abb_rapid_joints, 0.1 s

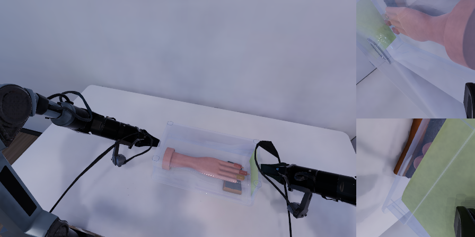R joints -7 105 -40 87 58 89, 321 -158 101, 32 80 -50, -36 59 72, 0. L joints 9 104 -42 -79 60 -94, 315 171 103, 26 -82 -50, 38 57 -73, 0. Camera 2 5 603, 65 19 -74, 28 -96 0
T_ROB_R: MoveAbsJ [-7.1,105.1,-39.5,87.2,57.6,88.9], vmax, fine, tool0;
T_ROB_R: g_MoveTo 0.0;
T_ROB_L: MoveAbsJ [9.1,104.5,-42.1,-78.6,60.3,-93.6], vmax, fine, tool0;
T_ROB_L: g_MoveTo 0.0;

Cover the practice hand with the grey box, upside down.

T_ROB_R: MoveAbsJ [-4.8,107.7,-39.1,87.4,60.6,86.7], vmax, fine, tool0;
T_ROB_L: MoveAbsJ [6.7,107.3,-42.5,-77.6,62.6,-91.7], vmax, fine, tool0;
T_ROB_L: g_MoveTo 0.1;
